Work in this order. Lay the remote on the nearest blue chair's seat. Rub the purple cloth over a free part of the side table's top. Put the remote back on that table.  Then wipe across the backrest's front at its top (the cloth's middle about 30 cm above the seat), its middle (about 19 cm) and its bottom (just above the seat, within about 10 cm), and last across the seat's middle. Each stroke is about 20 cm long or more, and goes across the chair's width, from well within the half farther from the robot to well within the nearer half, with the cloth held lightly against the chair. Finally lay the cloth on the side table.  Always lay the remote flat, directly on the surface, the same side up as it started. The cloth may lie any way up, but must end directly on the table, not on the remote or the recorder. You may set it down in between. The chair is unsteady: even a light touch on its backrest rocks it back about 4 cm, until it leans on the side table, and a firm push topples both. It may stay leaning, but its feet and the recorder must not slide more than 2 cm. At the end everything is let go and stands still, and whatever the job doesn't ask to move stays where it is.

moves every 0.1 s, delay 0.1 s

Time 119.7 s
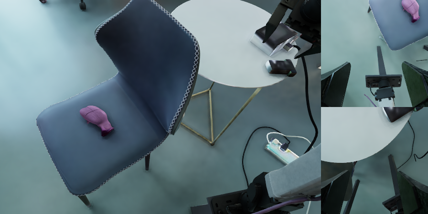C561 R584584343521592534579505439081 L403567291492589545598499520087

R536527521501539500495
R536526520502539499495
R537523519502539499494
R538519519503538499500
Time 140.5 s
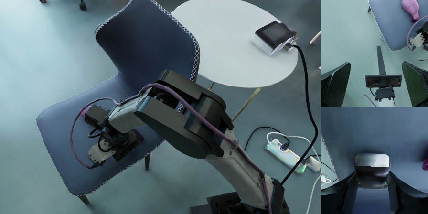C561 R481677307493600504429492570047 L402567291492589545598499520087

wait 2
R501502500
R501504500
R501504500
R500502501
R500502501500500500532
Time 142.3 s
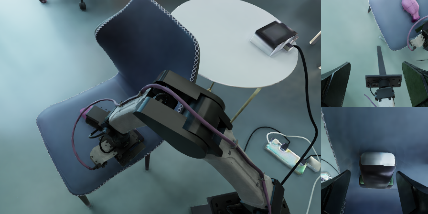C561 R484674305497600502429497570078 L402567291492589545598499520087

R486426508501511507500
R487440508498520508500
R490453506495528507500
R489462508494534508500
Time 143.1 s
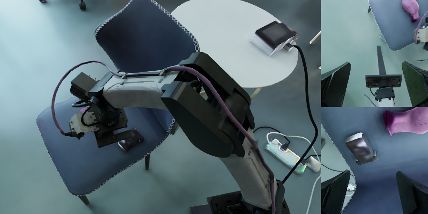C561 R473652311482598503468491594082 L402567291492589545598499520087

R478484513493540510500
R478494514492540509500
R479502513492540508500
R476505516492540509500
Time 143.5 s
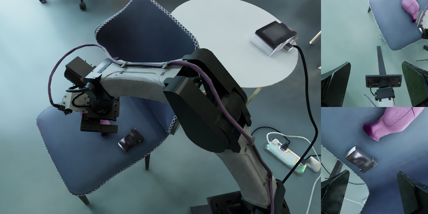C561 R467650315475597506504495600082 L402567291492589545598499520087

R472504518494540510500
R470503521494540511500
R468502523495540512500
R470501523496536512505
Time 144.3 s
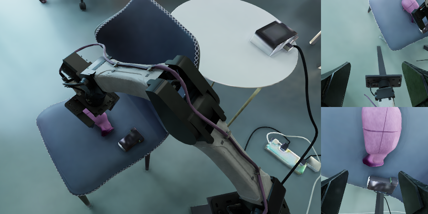C561 R455656320469594511559510580086 L402567291492589545598499520087

R490493515503510505500
R492493515504507504500
R492493514504506504500
R492493514504505504500
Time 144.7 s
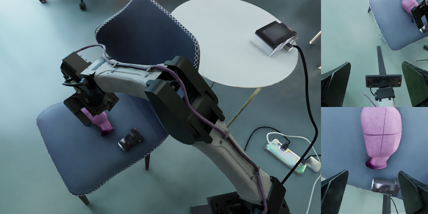C561 R454656320468594511562512577086 L402567291492589545598499520087

R493493514504505504500
R494494513504504503500
R496495510503503502500
R498497506
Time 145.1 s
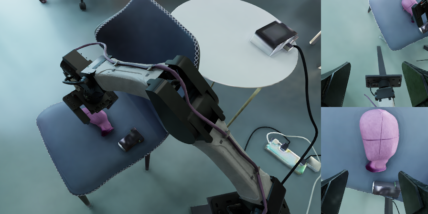C561 R452655323466593514565512575086 L402567291492589545598499520087

R499499502
hold
hold
hold
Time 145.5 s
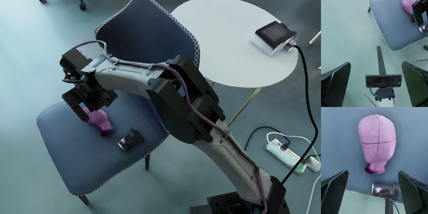C561 R452654324465592516565512575086 L402567291492589545598499520087

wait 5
R498508502500498499500
R495516504500496499500
R490528508501496499500
R489536509500495499500
R489538509500496499500
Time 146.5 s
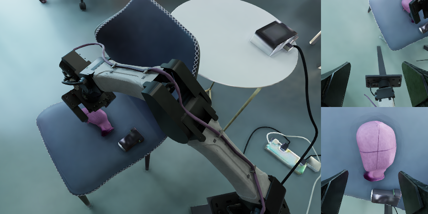C561 R449662326465592516564511576086 L402567291492589545598499520087

R490535509500497499500
R493527507
R496521505
R500516502
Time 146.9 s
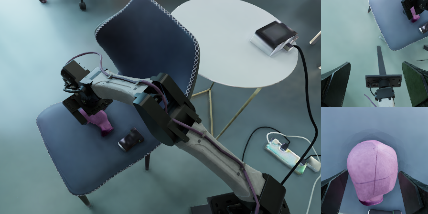C561 R444672329464592516563511577086 L402567291492589545598499520087

R502515500
R504510499499498498500
R506506498499498498500
R505503498499498498495
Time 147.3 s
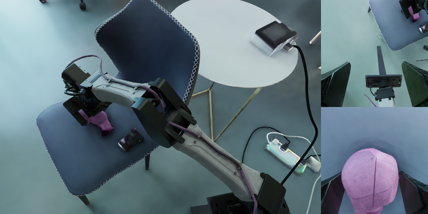C561 R444675330464592517563511577086 L402567291492589545598499520087

R505503498499498498495
R505503498499498498492
R505503497499498498492
R505503497499498499492
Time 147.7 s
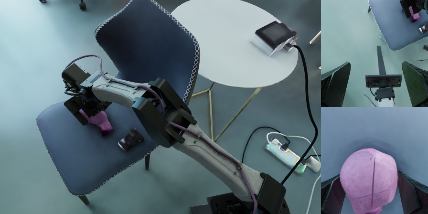C561 R444675330464592517563510577077 L402567291492589545598499520087

R504503497498499499492
R504502497498499499492
R503501497498500499492
R503501496499500499492
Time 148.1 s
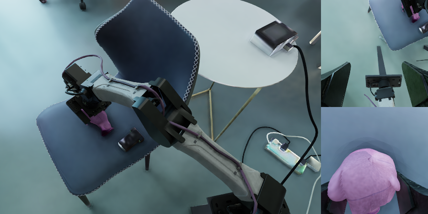C561 R444676331464592517562510578069 L402567291492589545598499520087

R502501497499500499492
R502501497499500499495
R501500497499500499506
R501500498
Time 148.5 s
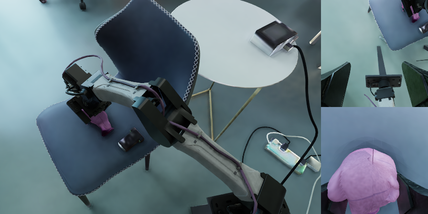C561 R444676331464592517562510578068 L402567291492589545598499520087

R501500498
R501500498
R501499498
R500492498
R500485498
R499475499
R497465501500500501500
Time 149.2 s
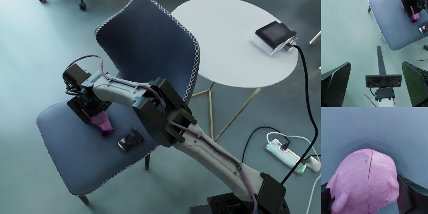C561 R445676330466593516562510578068 L402567291492589545598499520087

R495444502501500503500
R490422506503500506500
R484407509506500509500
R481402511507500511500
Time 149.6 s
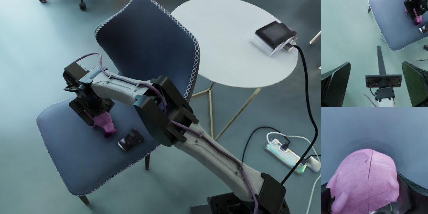C561 R450668327472595511563509577068 L402567291492589545598499520087

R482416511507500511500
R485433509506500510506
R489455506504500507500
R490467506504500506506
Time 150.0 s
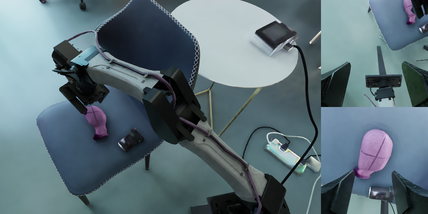C561 R448653328468594514562510577062 L402567291492589545598499520087

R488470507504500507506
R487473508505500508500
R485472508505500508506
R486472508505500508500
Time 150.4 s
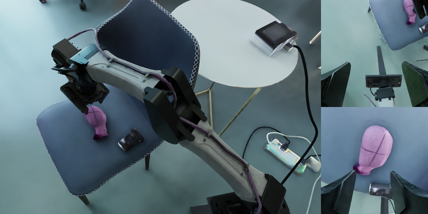C561 R448652328469594513563509577058 L402567291492589545598499520087

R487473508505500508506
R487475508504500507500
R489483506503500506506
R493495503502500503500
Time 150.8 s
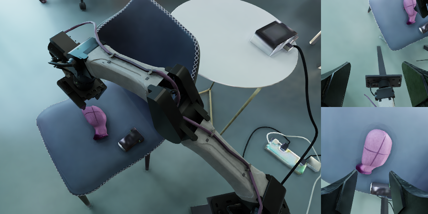C561 R445644330464592517562510578054 L402567291492589545598499520087

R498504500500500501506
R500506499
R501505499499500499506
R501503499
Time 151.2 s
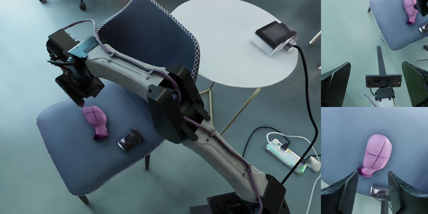C561 R445645330463591517562510578049 L402567291492589545598499520087

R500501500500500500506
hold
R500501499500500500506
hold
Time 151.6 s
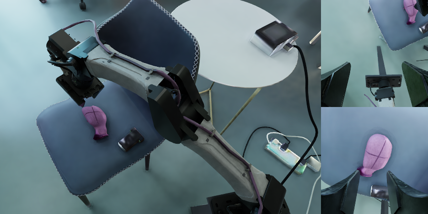C561 R445645330463591517562510578045 L402567291492589545598499520087

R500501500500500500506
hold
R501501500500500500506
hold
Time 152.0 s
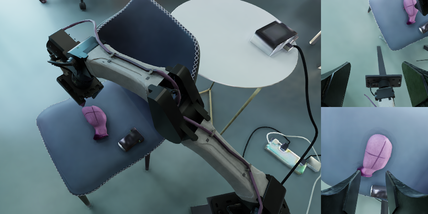C561 R445645330463591517562510578041 L402567291492589545598499520087

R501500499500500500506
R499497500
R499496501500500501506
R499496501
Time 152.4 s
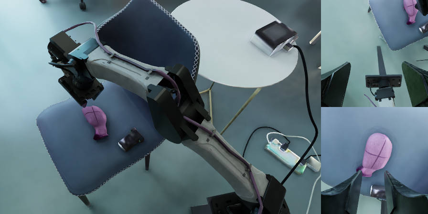C561 R445646330463591517562510578037 L402567291492589545598499520087

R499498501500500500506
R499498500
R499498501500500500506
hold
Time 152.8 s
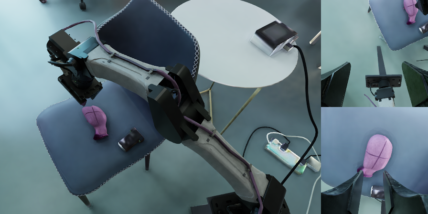C561 R444645330462591518562511578033 L402567291492589545598499520087

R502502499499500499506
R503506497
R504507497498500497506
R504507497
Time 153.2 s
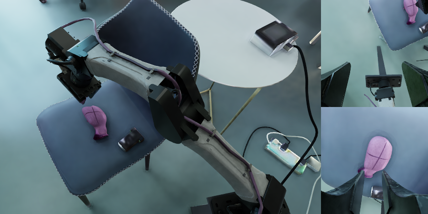C561 R444643331462591518562511578029 L402567291492589545598499520087

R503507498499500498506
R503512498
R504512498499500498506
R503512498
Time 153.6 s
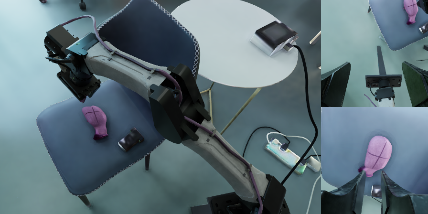C561 R444642331461590518562511578025 L402567291492589545598499520087

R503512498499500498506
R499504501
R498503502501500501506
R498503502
